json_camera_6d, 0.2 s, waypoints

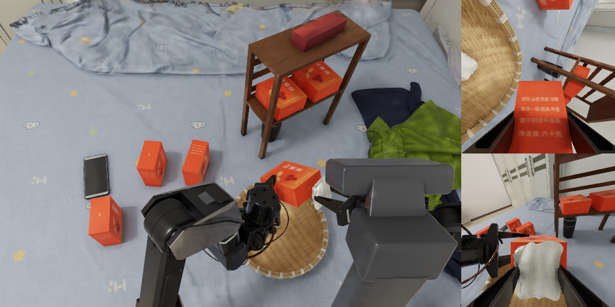R 221 94 687, -61 -17 78, 75 -43 49, 42. L 115 88 763, 38 -47 80, -25 -88 -40, 49. Camera 876, 2 -53 -85
{"right": {"position": [0.221, 0.094, 0.687], "rotation": [-0.251, -0.885, -0.393, 0.754, -0.433, 0.494], "gripper": 0.042}, "left": {"position": [0.115, 0.088, 0.763], "rotation": [-0.892, 0.049, 0.448, -0.249, -0.883, -0.398], "gripper": 0.049}}

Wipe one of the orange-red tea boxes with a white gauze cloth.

{"right": {"position": [0.216, 0.092, 0.694], "rotation": [-0.250, -0.884, -0.395, 0.753, -0.433, 0.495], "gripper": 0.000}, "left": {"position": [0.115, 0.088, 0.763], "rotation": [-0.895, 0.053, 0.443, -0.248, -0.884, -0.397], "gripper": 0.006}}
